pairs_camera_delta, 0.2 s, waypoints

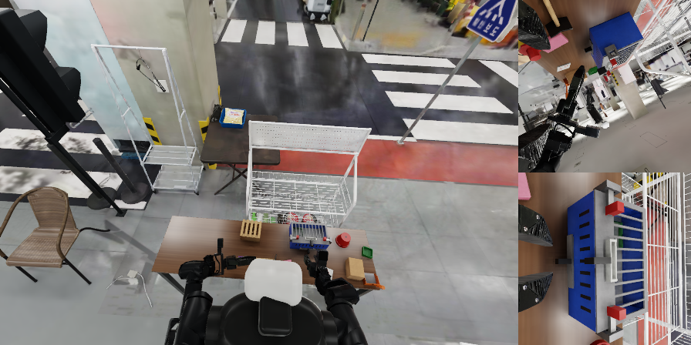R 292 474 1198, 1 -8 100, 100 7 -1, 35. L -1 447 1102, 98 -7 16, 14 -25 -96, 92. Camera 1303, 3 -64 -77

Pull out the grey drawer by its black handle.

R: position x=+0 y=+0 z=+0 rotation rx=+0.0 ry=+0.0 rz=+0.1 grip=+1 | L: position x=-1 y=-1 z=+1 rotation rx=+0.0 ry=-0.1 rz=+0.1
